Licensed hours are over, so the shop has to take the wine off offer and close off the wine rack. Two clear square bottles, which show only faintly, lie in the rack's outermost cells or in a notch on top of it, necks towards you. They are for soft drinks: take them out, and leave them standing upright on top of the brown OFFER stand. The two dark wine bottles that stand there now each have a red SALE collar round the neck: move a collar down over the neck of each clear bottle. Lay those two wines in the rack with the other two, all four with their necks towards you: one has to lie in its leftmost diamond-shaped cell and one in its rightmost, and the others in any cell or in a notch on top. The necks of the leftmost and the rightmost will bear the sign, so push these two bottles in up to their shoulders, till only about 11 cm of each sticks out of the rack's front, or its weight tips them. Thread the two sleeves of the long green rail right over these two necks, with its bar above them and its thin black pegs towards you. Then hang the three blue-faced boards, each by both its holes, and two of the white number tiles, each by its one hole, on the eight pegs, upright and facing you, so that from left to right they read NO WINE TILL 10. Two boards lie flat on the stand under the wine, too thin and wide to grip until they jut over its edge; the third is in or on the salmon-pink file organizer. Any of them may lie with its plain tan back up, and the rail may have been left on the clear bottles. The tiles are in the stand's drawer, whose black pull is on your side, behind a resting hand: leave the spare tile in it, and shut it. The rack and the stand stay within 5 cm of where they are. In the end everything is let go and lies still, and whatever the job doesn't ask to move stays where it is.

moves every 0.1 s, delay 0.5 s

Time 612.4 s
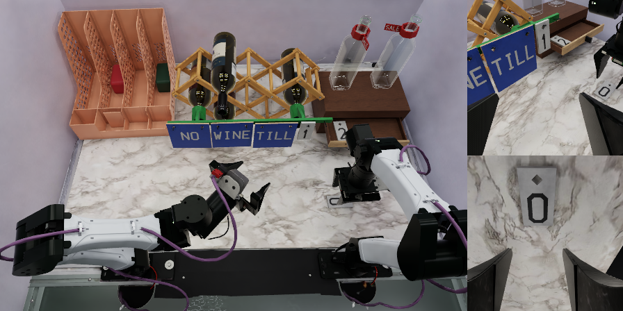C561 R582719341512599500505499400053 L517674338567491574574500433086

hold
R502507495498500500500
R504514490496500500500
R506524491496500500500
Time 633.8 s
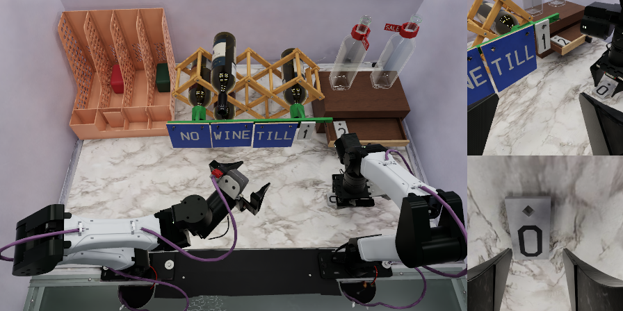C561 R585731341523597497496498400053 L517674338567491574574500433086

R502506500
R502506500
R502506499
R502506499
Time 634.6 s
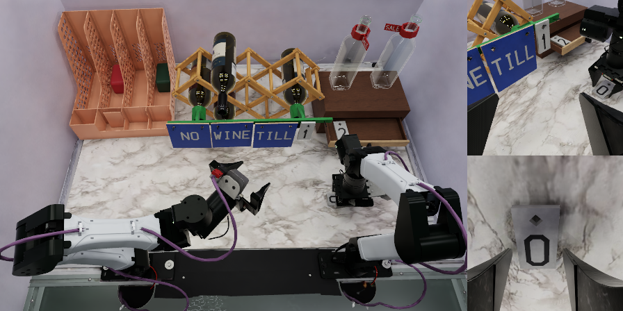C561 R585732342523597499496500400053 L517674338567491574574500433086

R502506499
R502506499
R502506499
R502505498
R502505497
R501504496
R501504496
R501503496
R501502496
R502502496
R501501496
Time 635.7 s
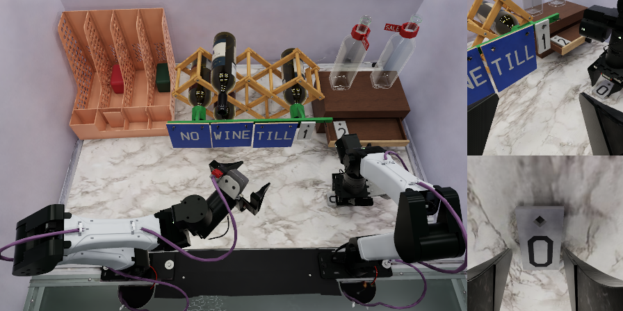C561 R585733343523597500496501400053 L517674338567491574574500433086

R501501496
R501501496
R501502496
R501502496
R501502496498499499494
R501502495498499499494
R501502495498500499489
R501502496498500500489
R501502496498500500489
R501502496498500500489
R500502496498500500489
R500502496499500500494
R500502496499500500494
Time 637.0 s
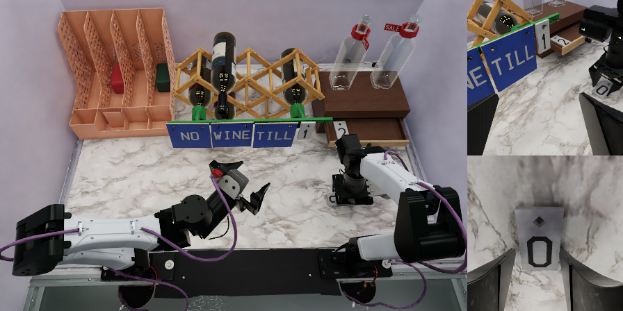C561 R586733343524597500497501400041 L517674338567491574574500433086

R500502496499500500494
R500502496498500500504
R500502495
R500502496
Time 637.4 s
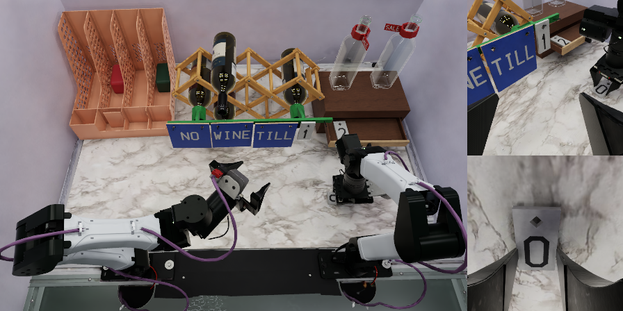C561 R586733343524597500497501400039 L517674338567491574574500433086

R500502496
R500502496
R500502496
R500502497
R500502497
R500502496
R500502497
R500502496
R500502497
R500502497
R500502497
R500502497
R500502496
R500502497
R500502497
R500502497
R500502497
R500502497
R500502497
R500502497
R500502497
R499496496
R499490494499499499500
R499478494499498499500
R499466494499497499500
R498460503504493499500
R497458514509489498500
R494468517514480496500
R492476519516472495500
R489479523520466493500
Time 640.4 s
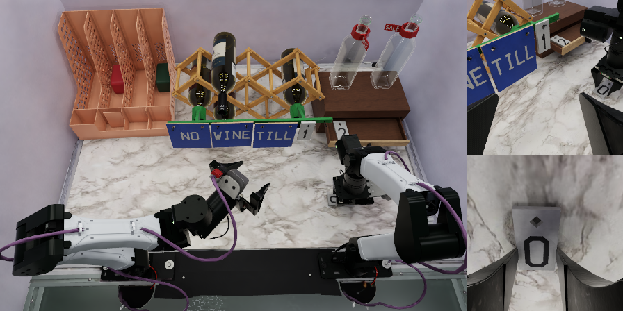C561 R586731340524597496497497400039 L517674338567491574574500433086

R489481526523463491500
R488482528525462489500
R487479530526463488500
R486475533528464486500
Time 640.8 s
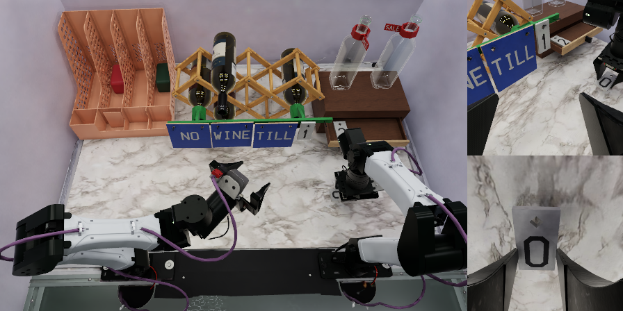C561 R584722344526596510515506401039 L517674338567491574574500433086

R484471534529464486500
R484467534531465484500
R483462533532467484500
R482457531534469482500
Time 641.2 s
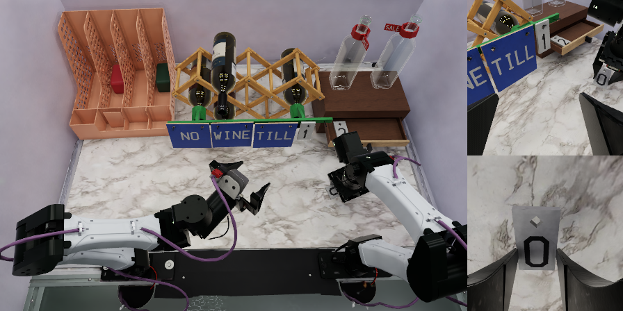C561 R582720347525591533546519413039 L517674338567491574574500433086

R481452530535470482500
R482448527536473481500
R483443524538475482500
R483439519539478481500
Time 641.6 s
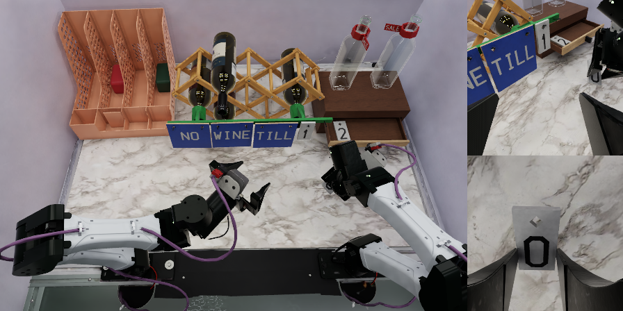C561 R578716352520578559576526440039 L517674338567491574574500433086

R484435515541480481500
R486431510542483482500
R490429506542486483500
R493436510537491487500
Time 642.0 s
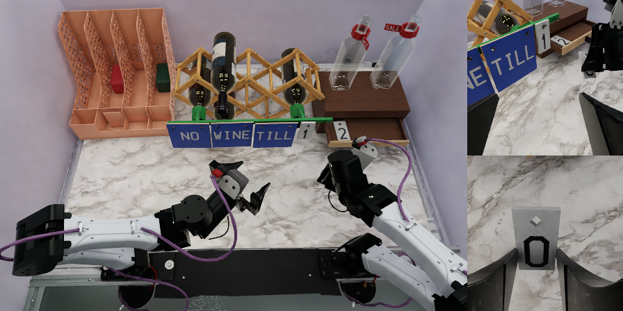C561 R574708356510556582594522473039 L517674338567491574574500433086

R495444515531494492500
R496458521522497497500
R494468522516497501500
R493472518513496504500
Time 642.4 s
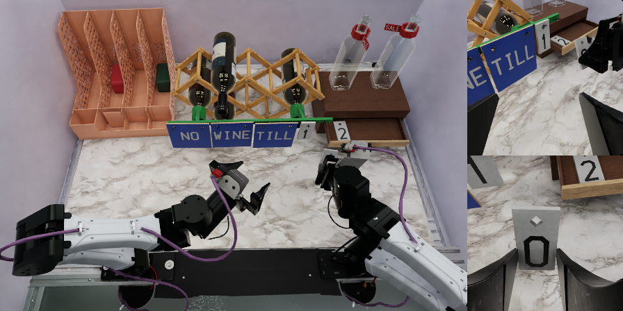C561 R570697357499526596600506500039 L517674338567491574574500433086

R490473512512495506500
R489472506511494507500
R490473504511495507500
R492474503510496507500
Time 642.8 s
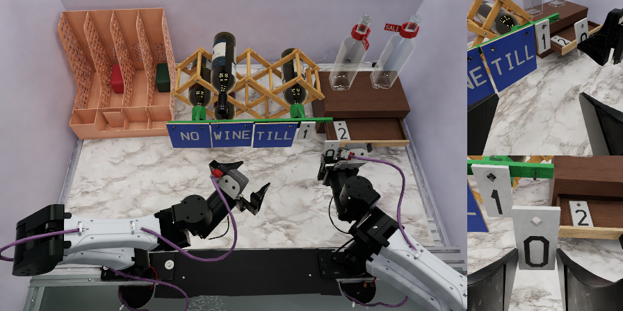C561 R571690362499509600600494502039 L517674338567491574574500433086

R492475502509496506500
R493477502508496506500
R493478502508496506500
R493478502508496506500
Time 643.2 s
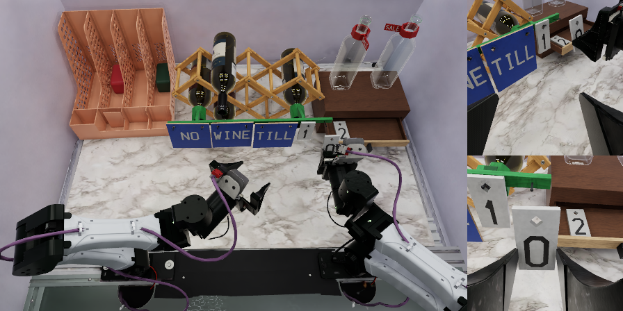C561 R570689364498507600600493503039 L517674338567491574574500433086

R493478502508496506500
R492478501508496506500
R493478501508496506500
R493478501508497506500
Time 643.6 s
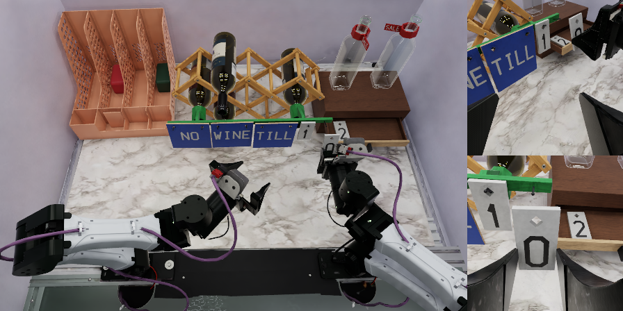C561 R570689365498506600600493503039 L517674338567491574574500433086

R493478501508497506500
R493478501508497506500
R492478501508496506500
R492478501508496506500
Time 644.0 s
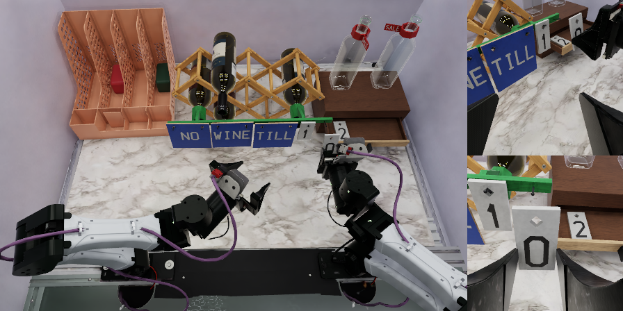C561 R570689365498506600600493503039 L517674338567491574574500433086

R493479501508497505500
R494480501507497505500
R494480501507497505500
R494481501507497505500
R494481501507497505500
R494481501507497505500
R494482501506497505500
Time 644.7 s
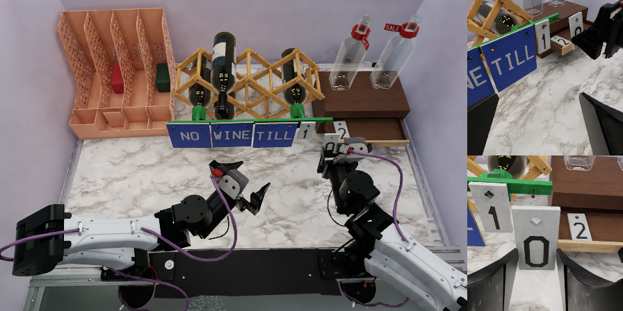C561 R570688365497505600600494503039 L517674338567491574574500433086

R494483501506497505500
R493482501506497505500
R493482501506497504500
R494482501506497504500
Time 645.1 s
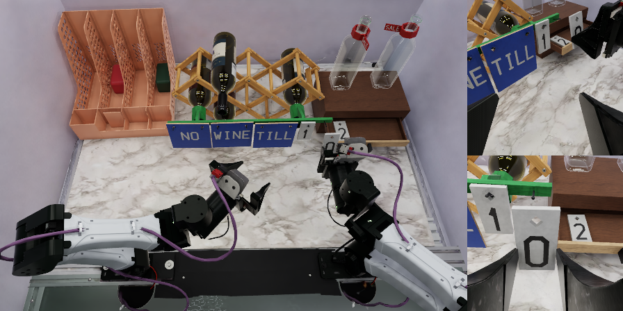C561 R570688365497505600600494503039 L517674338567491574574500433086

R494483501506497505500
R495483501506497505500
R494483501506497505500
R494482500506497505500
R494482501506497505500
R494482501506497505500
R494483501506497504500
R494483501506497504500
R494483501506497505500
R494483501506497505500
R494482501506497505500
R494483500506497505500
R494483501506497505500
R494482501506497505500
R494483501506497504500
R494483501506497505500
R494483500506497505500
R494483501506497505500
R494482501506497505500
R494483501506497504500
R494483501506497505500
R494482501506497505500
R494482501506497505500
R494483501506497505500
R494482501506497505500
R494483501506497505500
R494483501506497505500
R494483501506497505500
R494483500506497505500
R494483501506497505500
R495484500506497504500
R495485501505498504500
R496486500505498504500
R496487500504498503500
R497486500505498504500
R496487500504498503500
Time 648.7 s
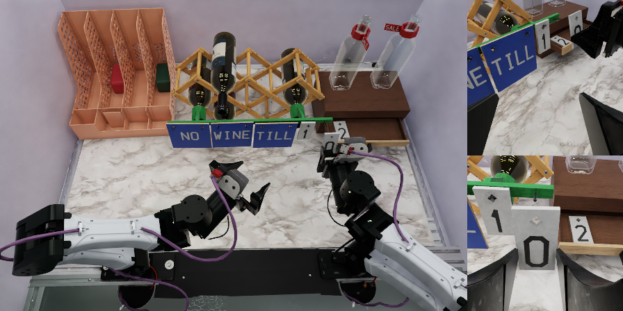C561 R569687365496504600600495504039 L517674338567491574574500433086

R496488500504498503500
R496488501504498503500
R496487501504498503500
R496487500504498503500
R496486500505498503500
R497486500505498503500
R497487500504499503500
R497487500504499503500
R496488500504499503500
R497487501504499503500
R497487501504499503500
R498486500505499504500
R497486500505499504500
R497486500505499503500
R497487501504499503500
R498487500504499503500
R498487500504499503500
R498487500504499503500
R497488500504499503500
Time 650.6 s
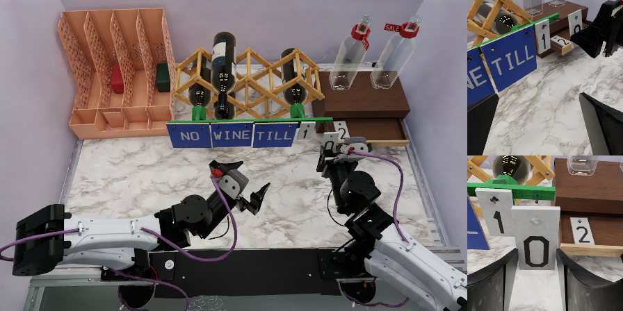C561 R569687365496503600600495504039 L517674338567491574574500433086

R497488500504498503500
R497488500504499503500
R498488500504499503500
R497489500504499503500
R498488501504499503500
R497488501504499503500
R497488500504499503500
R497487500504498503500
R498487500504499503500
R498487500504499503500
R496488500504498503500
R497488500504498503500
R497488500504498503500
R497488500504499503500
R496489500504499503500
R497489500504499503500
R497488500504499503500
R498488500504499503500
R498488500504499503500
R498488500504499503500
R497488500504499503500
R497489500504499503500
R497488500504499503500
R498488500504499503500
R498488500504499503500
R498488500504499503500
R497488500504499503500
R497488500504499503500
R498489501504499503500
R498489501503499503500
R498490500503499503500
R497490500503499502500
R497490500503499502500
R498491500503499502500
R498490500503499502500
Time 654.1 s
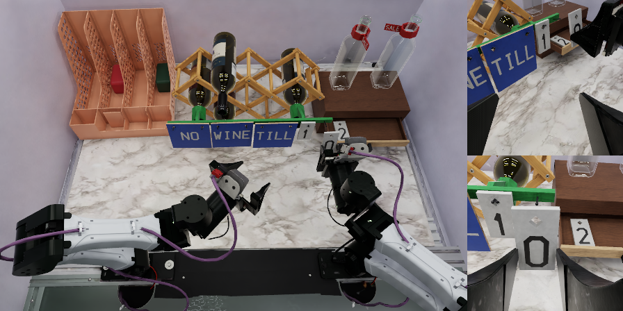C561 R569686365496502600600496504039 L517674338567491574574500433086

R498490500503499502500
R498491501503499502500
R498491501503499502500
R498491500503499502500
R497490500503499502500
R498490500503499502500
R498491500503499502500
R498490500503499502500
R497491500503499502500
R498491500503499502500
R497490504503499503500
R497489508504499504500
R496492513504500504500
R496495518505500504500
R496497519505499504500
R496497518506499505500
R497496514506498505500
R496495511506498505500
R497493508506498504500
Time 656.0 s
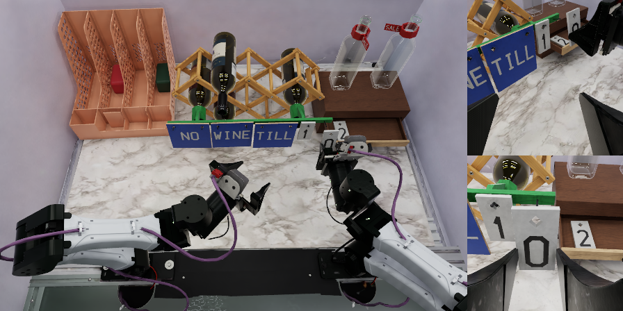C561 R569687368497502600600496503039 L517674338567491574574500433086

R497494505505498504500
R498494503504498503500
R499494501504499503500
R498494501503499503500
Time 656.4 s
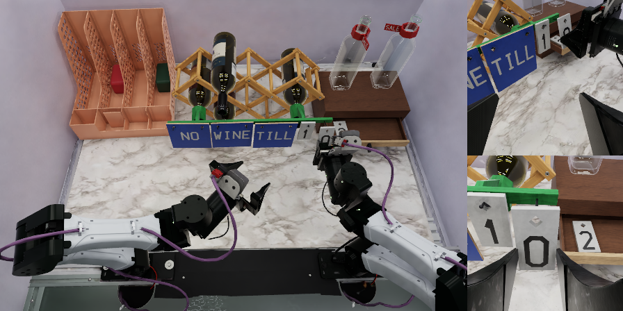C561 R569691373497503600600496503039 L517674338567491574574500433086

R498495501502499503500
R498496500502499502500
R498496500502499502500
R498496500502499502500
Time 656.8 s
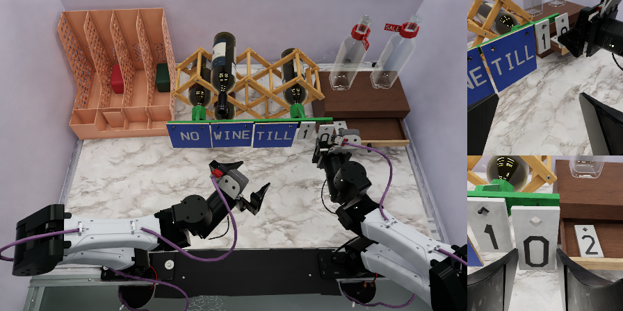C561 R568690374497501600600497503039 L517674338567491574574500433086

R498496500502499502500
R498496500502499502500
R498496500
R499498500
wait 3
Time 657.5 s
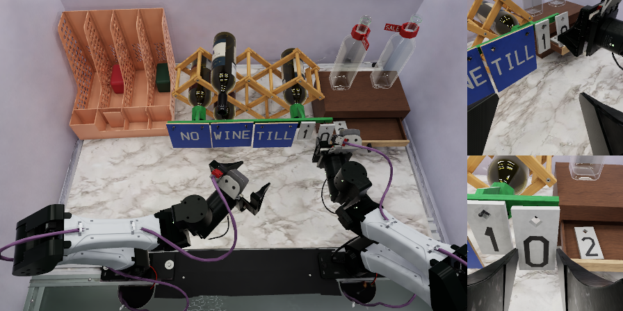C561 R568690374497500600600497503039 L517674338567491574574500433086

hold
R501502501500500502500
R502503503
R502504504499500502500
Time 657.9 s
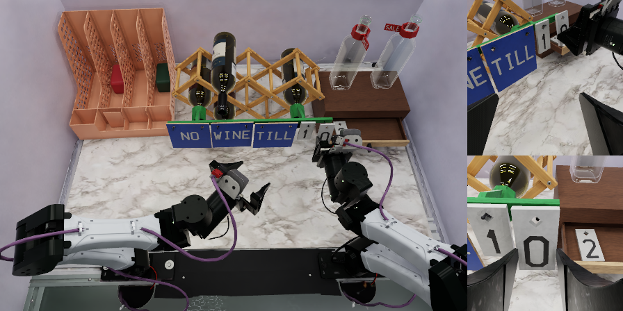C561 R568689374496499600600498504039 L517674338567491574574500433086

R500504504
R499503503
R499502503
R499502504
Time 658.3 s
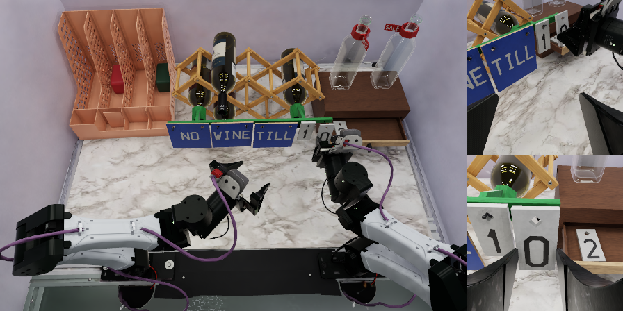C561 R568690374496499600600499504039 L517674338567491574574500433086

R500501504
R500500504
R500500503
R500500502
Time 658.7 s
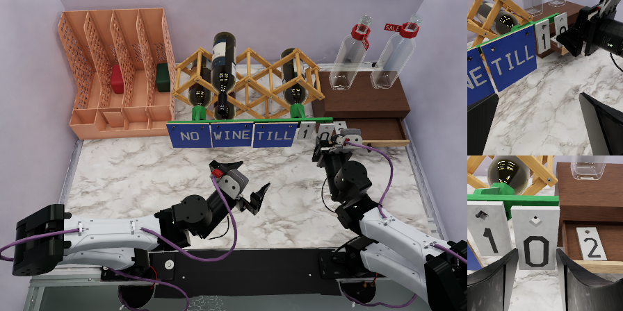C561 R568691375496500600600499504039 L517674338567491574574500433086

R500500502
hold
hold
hold
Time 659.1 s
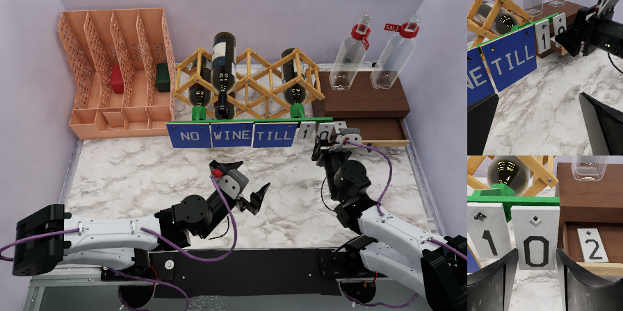C561 R568691376495499600600499505039 L517674338567491574574500433086

hold
hold
hold
hold
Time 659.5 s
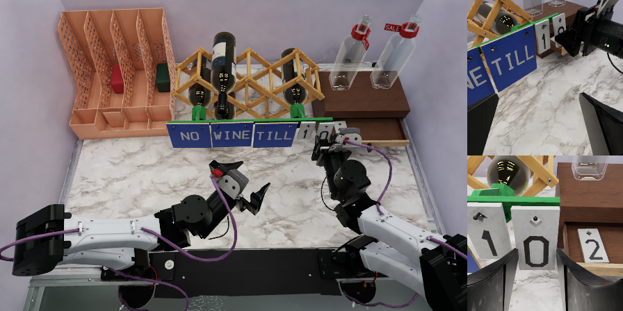C561 R568692376495500600600500505039 L517674338567491574574500433086

hold
R500498503
R499497505500501500500
R499497506
R499496505
R500496503
R500495502
R500496502
R500496502
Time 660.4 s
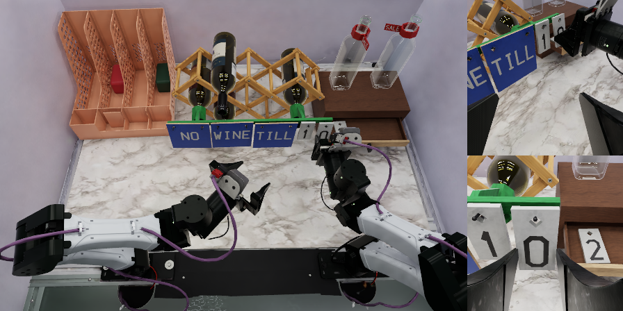C561 R568692377496500600600500504039 L517674338567491574574500433086

R500496502501500500514
R500496502500500500507
R500496502500501500505
R499495501
R498495501
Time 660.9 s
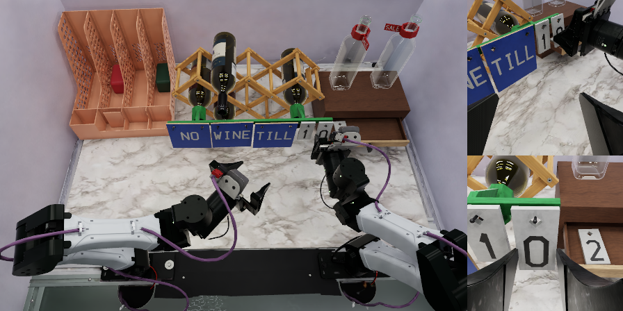C561 R568692378496500600600500504039 L517674338567491574574500433086

R498495501
R498495501
R498495501
R498495501
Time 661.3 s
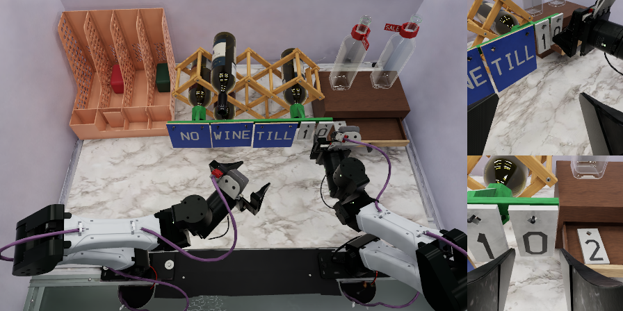C561 R569692378496500600600500504047 L517674338567491574574500433086

R498495501
R498495501
R498495501
R498495501
R499495502
R499495501
R499496501
R499497501
R499497501
R499497501
R499497501
R499497501
R500497501
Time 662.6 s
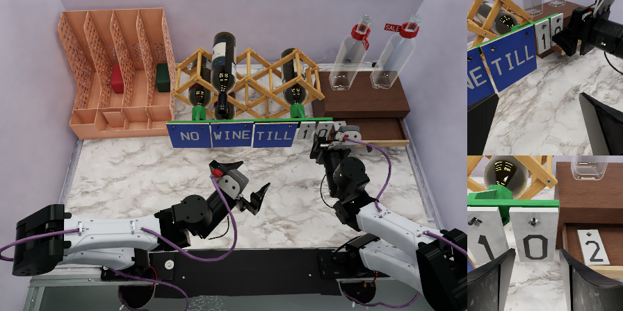C561 R569692378496500600600500504047 L517674338567491574574500433086

R499497501
R500497501
R499497501
R499497501
R499497501
R500497501
R500497501
R499497501
R499497501
R499497501
R499496495
R498496489
R499496482
R500498478
R503506472
R506516467496501498500
R518525471489501496500
R530530477483502496500
R552540490472502494500
R565548499462500494500
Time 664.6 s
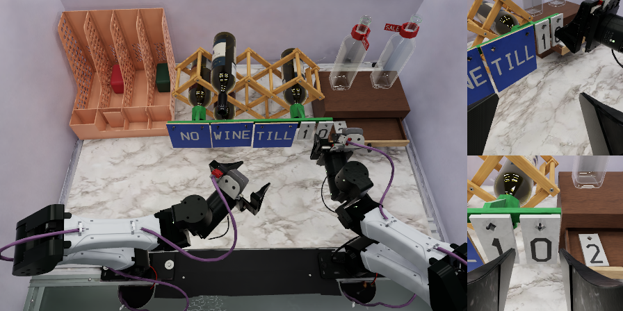C561 R568686372495495600600503505047 L517674338567491574574500433086

R568549503456495496495
R559548501454489500495
R541544505458483501495
R532533510465481500500
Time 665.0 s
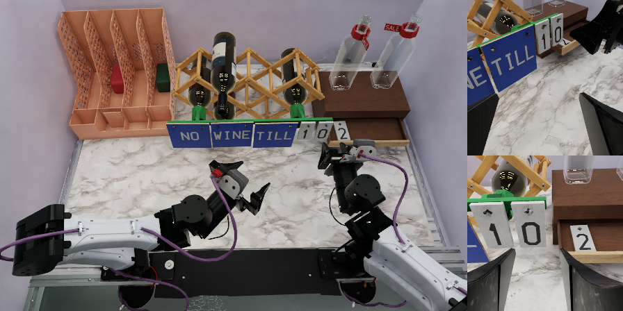C561 R577687366500499600600503500047 L517674338567491574574500433086

R510533517478482500500
R498536521489486499500
R491527529497490498500
R494511541503493497500
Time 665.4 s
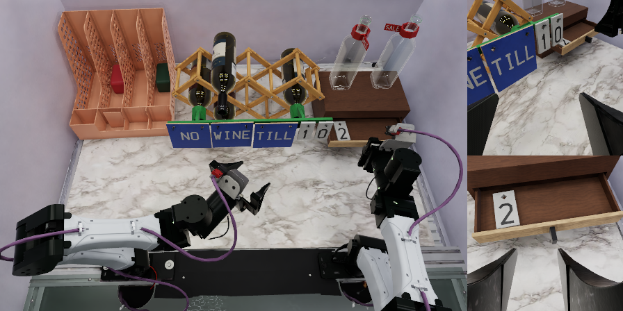C561 R608698369514540590599500485042 L517674338567491574574500433086

R496499546506495496500
R500488549508497495500
R501482551509499495500
R501483550508500496500
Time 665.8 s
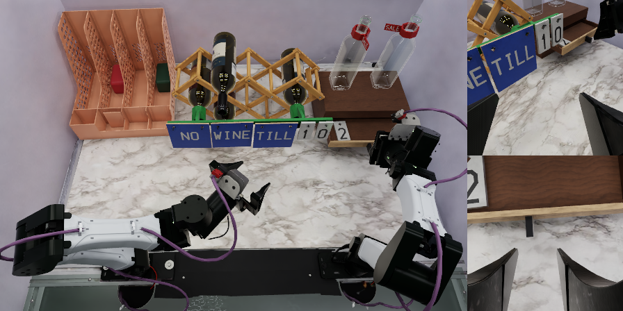C561 R612710375502560580600502496041 L517674338567491574574500433086

R500483550507500497500
R500483550507500498500
R500484546507500498500
R500485543507500498500
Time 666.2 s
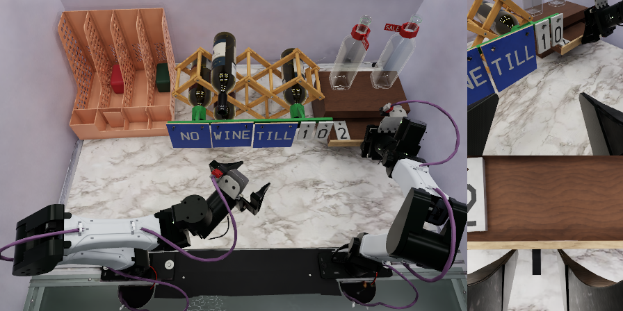C561 R610715385499561579600501501041 L517674338567491574574500433086

R499486538506500498500
R498486535506500498500
R498488527504500498500
R497491520503500498500
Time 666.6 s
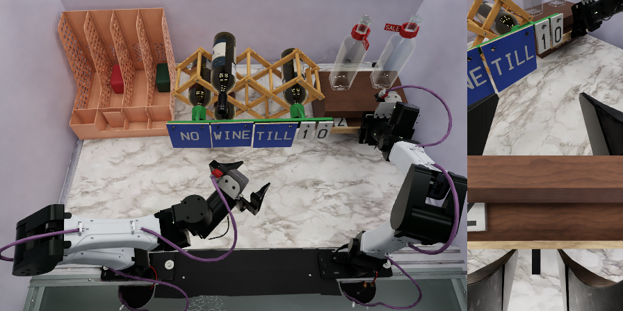C561 R610714398499561579600501501041 L517674338567491574574500433086

R498492514504500499500
R500494509506499499500
R500486493507499499500
R500480476507499498500
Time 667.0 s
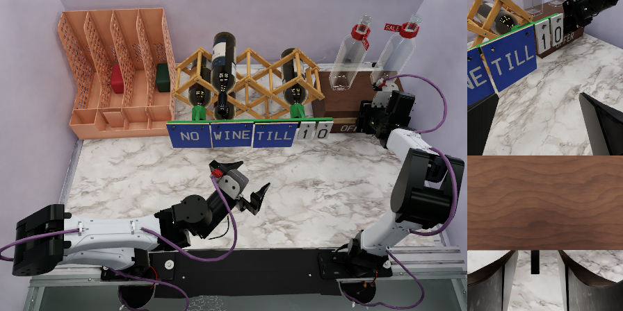C561 R610715405499561579600501501041 L517674338567491574574500433086

R498475462506499498500
R499469454506498498500
R499472460505498499500
R497486464501497499500
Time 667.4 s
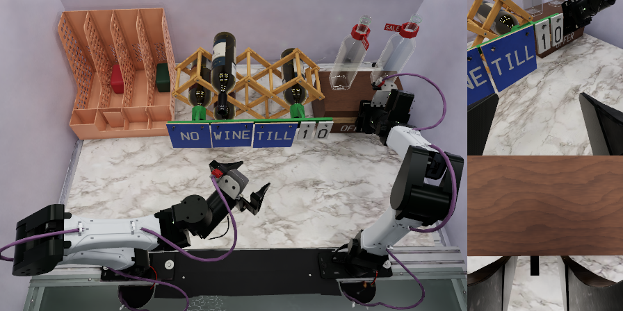C561 R610716405499563578600502500041 L517674338567491574574500433086

R494501473497496500500
R493509479495496500500
R494510485495496500500
R495508488497497499500
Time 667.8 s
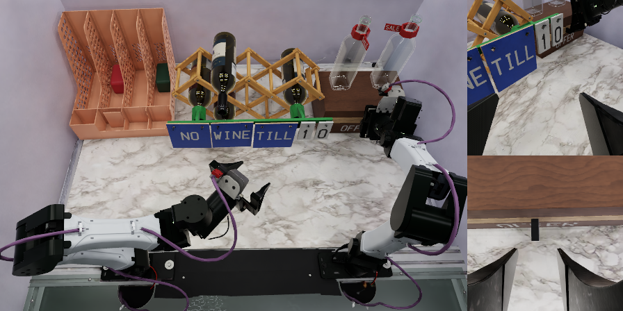C561 R611706395501556583600500498041 L517674338567491574574500433086

R496505490498497499500
R496504491499497499500
R496503492499497499500
R496503492499497499500
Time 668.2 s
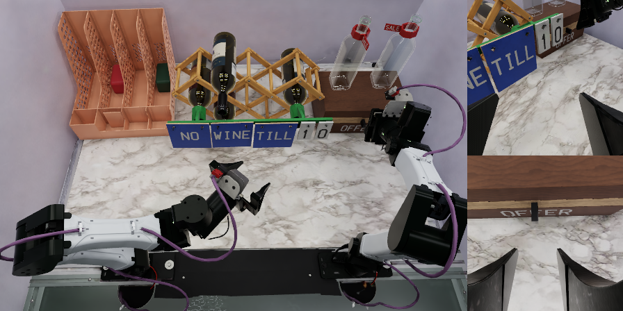C561 R611705390500557582600501499041 L517674338567491574574500433086

R497503492499497499500
R497502492499497499500
R496503492499497498500
R496503492499497498500
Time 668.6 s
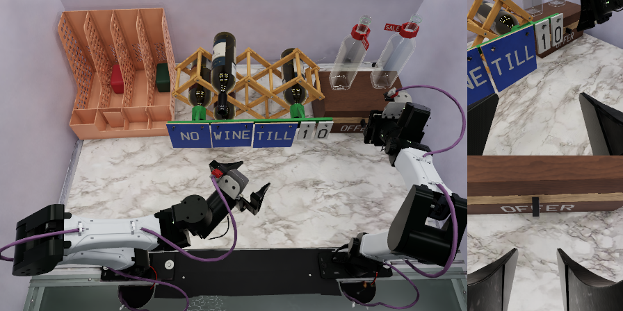C561 R611706390500557582600502499041 L517674338567491574574500433086

R496503492499497498500
R496503492499497498500
R496503492499497499500
R496503492499497499500
R496502493499497499500
R497502495
R497502495
R497502495
R497502495
R497502495
R497502495
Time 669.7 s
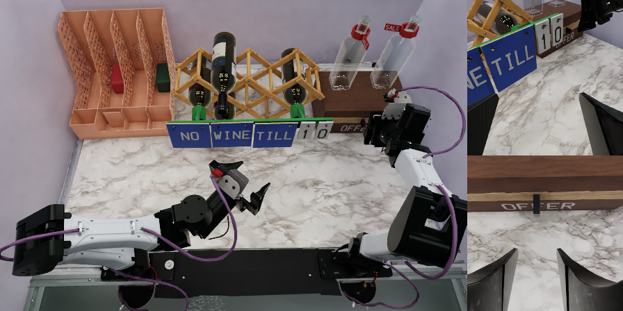C561 R610706389499557582600501500041 L517674338567491574574500433086

R497502495
R498501496
R499501497
hold
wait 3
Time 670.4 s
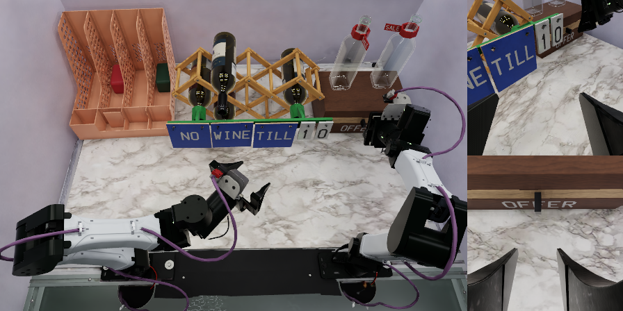C561 R610706388498558582600501501041 L517674338567491574574500433086

hold
hold
hold
hold
